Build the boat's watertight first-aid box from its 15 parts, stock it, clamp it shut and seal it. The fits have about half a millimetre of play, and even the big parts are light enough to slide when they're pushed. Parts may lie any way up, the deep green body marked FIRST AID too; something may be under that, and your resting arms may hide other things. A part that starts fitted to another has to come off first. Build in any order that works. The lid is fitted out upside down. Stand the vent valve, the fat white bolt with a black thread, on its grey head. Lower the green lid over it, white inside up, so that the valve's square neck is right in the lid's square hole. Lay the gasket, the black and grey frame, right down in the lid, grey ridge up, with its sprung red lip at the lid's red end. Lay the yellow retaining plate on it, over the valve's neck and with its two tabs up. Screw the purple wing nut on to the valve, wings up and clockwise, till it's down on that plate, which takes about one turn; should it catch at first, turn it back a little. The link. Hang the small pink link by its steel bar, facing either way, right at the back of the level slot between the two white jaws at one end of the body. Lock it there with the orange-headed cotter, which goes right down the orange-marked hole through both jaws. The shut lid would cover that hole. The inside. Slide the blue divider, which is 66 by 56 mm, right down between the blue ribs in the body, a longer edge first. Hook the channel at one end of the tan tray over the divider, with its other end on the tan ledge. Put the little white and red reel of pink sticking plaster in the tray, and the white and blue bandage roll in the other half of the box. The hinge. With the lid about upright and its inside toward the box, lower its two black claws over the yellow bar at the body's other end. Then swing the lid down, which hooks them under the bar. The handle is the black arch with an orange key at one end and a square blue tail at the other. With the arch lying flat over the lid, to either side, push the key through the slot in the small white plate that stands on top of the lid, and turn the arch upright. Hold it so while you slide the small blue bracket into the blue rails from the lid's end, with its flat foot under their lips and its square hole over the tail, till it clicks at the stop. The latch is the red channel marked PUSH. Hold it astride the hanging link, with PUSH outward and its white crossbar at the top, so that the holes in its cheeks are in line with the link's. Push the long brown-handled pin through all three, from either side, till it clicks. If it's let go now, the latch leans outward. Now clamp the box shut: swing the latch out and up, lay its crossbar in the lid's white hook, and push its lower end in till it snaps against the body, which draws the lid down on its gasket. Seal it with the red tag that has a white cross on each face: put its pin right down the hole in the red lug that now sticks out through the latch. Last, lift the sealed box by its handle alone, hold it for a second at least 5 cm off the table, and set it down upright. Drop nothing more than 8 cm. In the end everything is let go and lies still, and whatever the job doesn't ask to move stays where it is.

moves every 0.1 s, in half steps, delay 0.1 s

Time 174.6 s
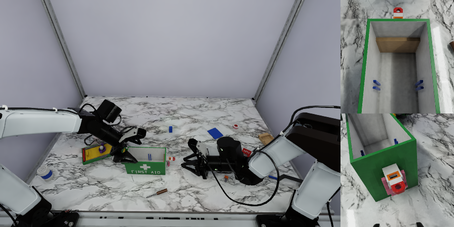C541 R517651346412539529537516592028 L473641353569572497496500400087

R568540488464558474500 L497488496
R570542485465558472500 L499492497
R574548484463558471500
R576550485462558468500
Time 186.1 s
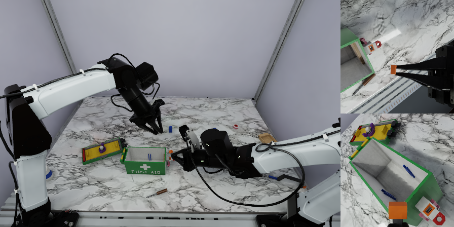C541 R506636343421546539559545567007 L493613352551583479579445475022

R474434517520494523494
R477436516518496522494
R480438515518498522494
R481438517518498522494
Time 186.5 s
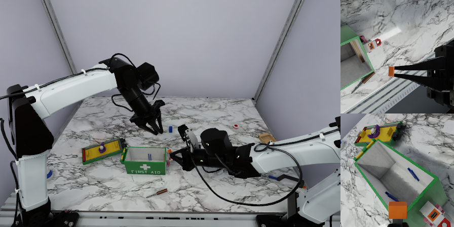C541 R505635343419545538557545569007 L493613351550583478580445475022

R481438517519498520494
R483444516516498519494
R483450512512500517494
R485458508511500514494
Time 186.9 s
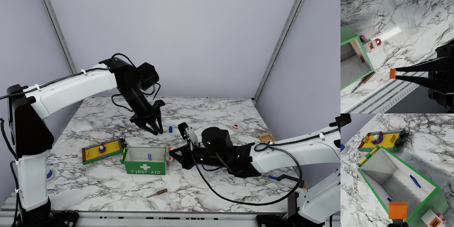C541 R504632344418541539555544571007 L493613351550584478580445475022

R488464506507500512494
R492476503505500507494
R497488501
R500496500
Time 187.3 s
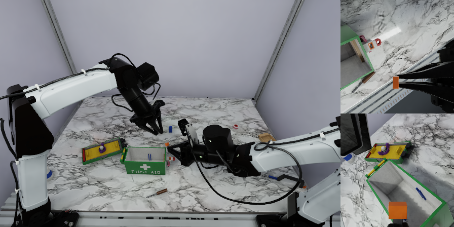C541 R502627345415534541553544573007 L493613351550584477580445475022

hold
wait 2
L512512499502500496500
L522526500
L521526499
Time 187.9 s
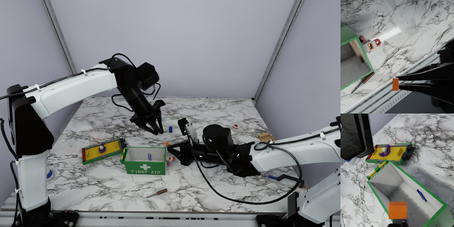C541 R502627345415534541553544573007 L494614351551583478580445475022

L518530495
L515530496
L510528498
L510526498
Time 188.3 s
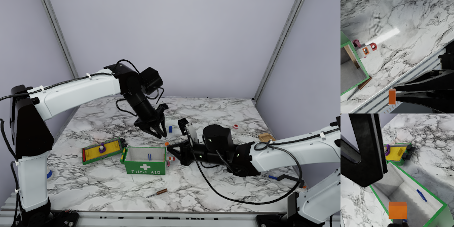C541 R502627345415534541553544573007 L497617350551583477579444474022

L509522500
L510526498
L508524497
L506524496
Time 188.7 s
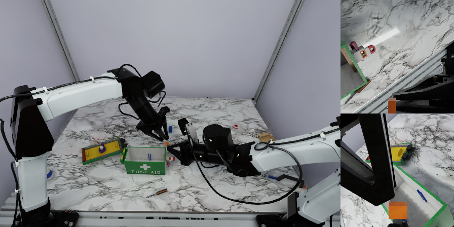C541 R502627345415534541553544573007 L498620349552583477579444474022

L504526495
L502524496
L500514500
L499508502
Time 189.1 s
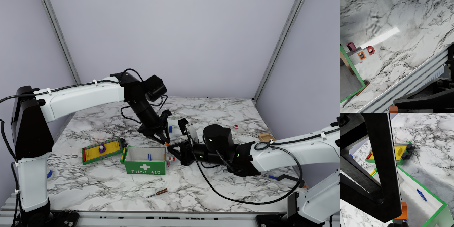C541 R502627345415535541553544573007 L500623348551583477579444475022

L496506503
L496506503
L495506502
L495504502
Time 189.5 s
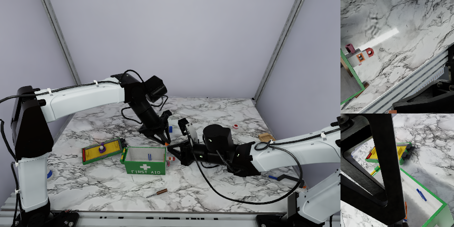C541 R502627345415535540553544573007 L500624348552582477579444475022

L495500502
L496496503
L496492503
L499492502
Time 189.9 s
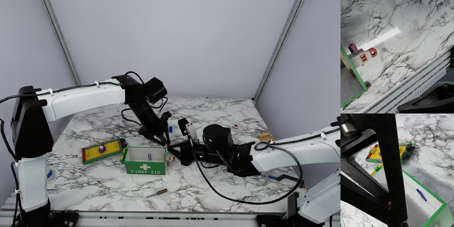C541 R502627345415535540553544573007 L500625348551583477579444475022

L497492501
L500494500
hold
hold
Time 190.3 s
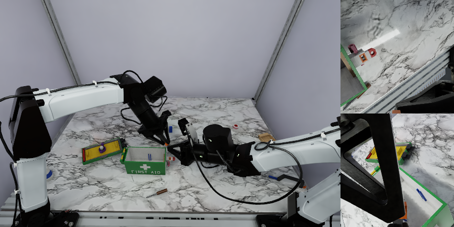C541 R502627345415535540553544573007 L499624349552583478579444475022

hold
hold
L500502500499502502479
L500502500499502502479
L500500500499502502490
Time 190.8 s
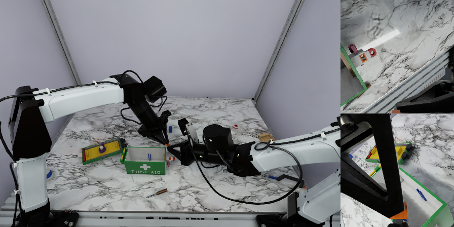C541 R502627345415535540553544573007 L500624349552583478579444475008

L500502500499500502495
L500500500499500502495
L500500500499500502495
hold
hold
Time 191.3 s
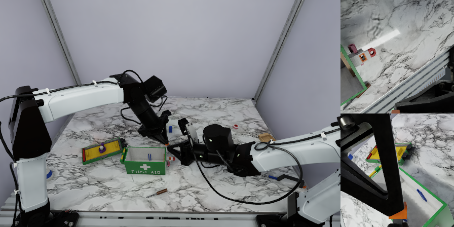C541 R502627345415534540552544573007 L500623349551583479579444475006

L500504500
R500504500 L501506498
R500504500 L501506498
R500504500 L501506498
R500504500 L500504500
L501504498
L501504498
L501504498
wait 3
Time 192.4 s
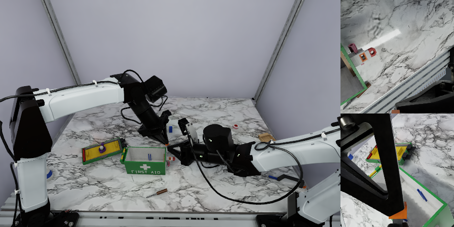C541 R502627345415534540553544573007 L500623348551583478579445475006

hold
R500500500500500500514
R500500500500500500514
R500500500500500500512
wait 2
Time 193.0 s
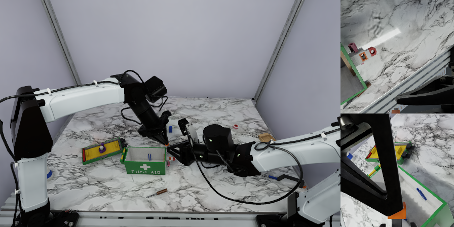C541 R503627345415535540553544573019 L500624348551583478579445475006

hold
R514496494
R530492488
R551484478
R567480468
R561482469
R552490474
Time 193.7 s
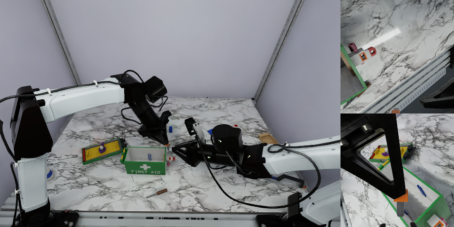C541 R508623342415532541552544573019 L500624348551583478579445475006

R554502504499506488500 L503494499507496503495
R564512528501512480500 L504488500515492510495
R578512546501518474500 L505488504522486515495
R584506547503518470500 L504484506527480517495
